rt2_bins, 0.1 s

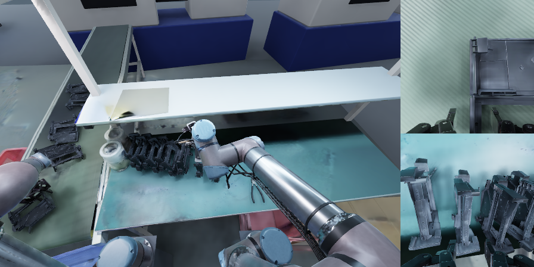R 422 -21 250, 42 5 -91, 8 99 9, 42. L 305 849 13, 3 -12 -99, -75 65 -10, 49. Camera -49 -9 926, 64 -3 -77, -5 -100 0

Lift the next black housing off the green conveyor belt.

0 128 128 128 128 128 128 132 128 128 128 128 128 128 113
